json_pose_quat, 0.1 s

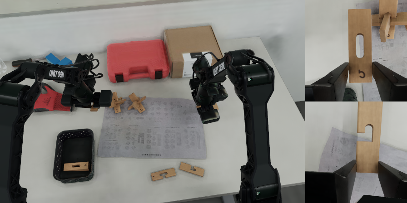R 406 -267 82, 12 -2 -99, -98 -15 -12, 28. L 437 152 103, 14 -17 -98, -19 -97 14, 28. Camera -136 -28 949, 56 -5 -83, -9 -100 0
{"right": {"position": [0.406, -0.267, 0.082], "rotation": [0.031, -0.757, 0.650, -0.053], "gripper": 0.028}, "left": {"position": [0.437, 0.152, 0.103], "rotation": [0.078, 0.990, -0.090, 0.077], "gripper": 0.028}}

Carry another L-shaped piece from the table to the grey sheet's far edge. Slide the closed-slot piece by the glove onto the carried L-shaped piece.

{"right": {"position": [0.395, -0.253, 0.088], "rotation": [0.055, -0.810, 0.581, -0.068], "gripper": 0.000}, "left": {"position": [0.431, 0.143, 0.115], "rotation": [0.100, 0.987, -0.117, 0.056], "gripper": 0.001}}
